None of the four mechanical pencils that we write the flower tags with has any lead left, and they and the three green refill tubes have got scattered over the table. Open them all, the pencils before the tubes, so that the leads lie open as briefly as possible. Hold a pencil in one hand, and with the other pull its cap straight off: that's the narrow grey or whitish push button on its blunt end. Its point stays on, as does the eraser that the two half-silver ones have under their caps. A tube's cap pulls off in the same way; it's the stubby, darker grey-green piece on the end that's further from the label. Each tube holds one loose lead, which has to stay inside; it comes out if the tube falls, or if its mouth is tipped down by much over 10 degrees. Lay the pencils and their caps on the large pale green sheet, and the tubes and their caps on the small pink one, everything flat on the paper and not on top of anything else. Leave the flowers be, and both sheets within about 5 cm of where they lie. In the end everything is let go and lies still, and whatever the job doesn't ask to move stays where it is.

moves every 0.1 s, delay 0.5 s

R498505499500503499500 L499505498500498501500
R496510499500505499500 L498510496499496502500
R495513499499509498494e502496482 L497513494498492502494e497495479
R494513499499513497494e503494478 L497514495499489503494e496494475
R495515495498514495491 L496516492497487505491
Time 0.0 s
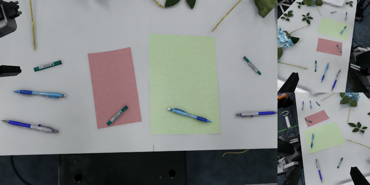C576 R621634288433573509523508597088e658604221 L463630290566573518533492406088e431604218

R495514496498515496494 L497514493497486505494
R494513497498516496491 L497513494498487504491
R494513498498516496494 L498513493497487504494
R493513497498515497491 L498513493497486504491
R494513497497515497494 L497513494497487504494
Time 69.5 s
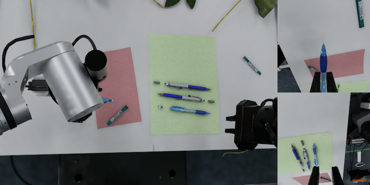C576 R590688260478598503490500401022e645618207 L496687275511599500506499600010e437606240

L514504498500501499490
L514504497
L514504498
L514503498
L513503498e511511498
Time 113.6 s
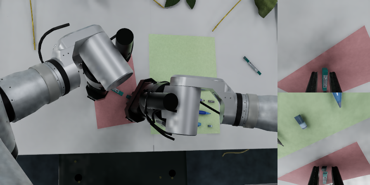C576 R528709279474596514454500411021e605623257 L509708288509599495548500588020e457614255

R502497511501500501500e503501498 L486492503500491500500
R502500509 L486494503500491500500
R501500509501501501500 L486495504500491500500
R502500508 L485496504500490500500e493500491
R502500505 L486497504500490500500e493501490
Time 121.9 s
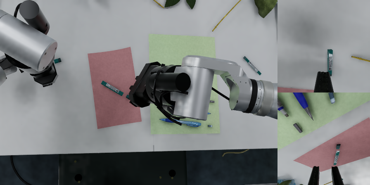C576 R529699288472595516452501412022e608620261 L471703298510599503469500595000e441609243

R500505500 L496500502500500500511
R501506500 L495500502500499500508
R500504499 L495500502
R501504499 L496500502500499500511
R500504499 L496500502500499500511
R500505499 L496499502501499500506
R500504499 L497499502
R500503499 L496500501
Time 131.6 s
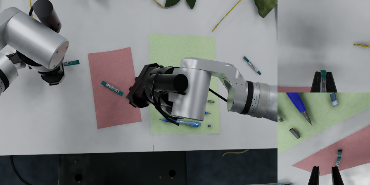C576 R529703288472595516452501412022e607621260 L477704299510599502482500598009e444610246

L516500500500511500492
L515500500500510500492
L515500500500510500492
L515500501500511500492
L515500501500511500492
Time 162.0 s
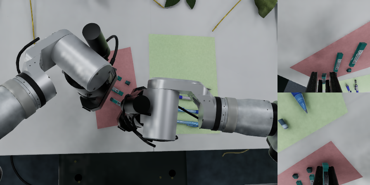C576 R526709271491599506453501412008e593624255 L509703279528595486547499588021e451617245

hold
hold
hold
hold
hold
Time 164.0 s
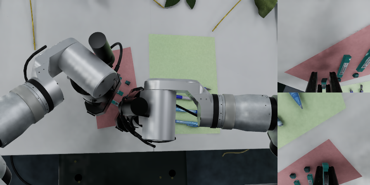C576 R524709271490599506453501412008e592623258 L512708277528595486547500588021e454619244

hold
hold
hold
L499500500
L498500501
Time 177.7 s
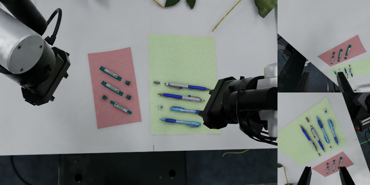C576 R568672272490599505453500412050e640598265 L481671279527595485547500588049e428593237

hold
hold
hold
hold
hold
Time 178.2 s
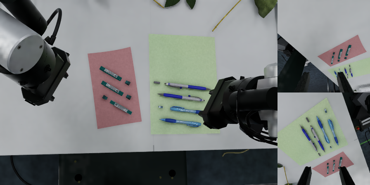C576 R568672272490599505453500412050e640598265 L481671279527595485547500588049e428593237

done
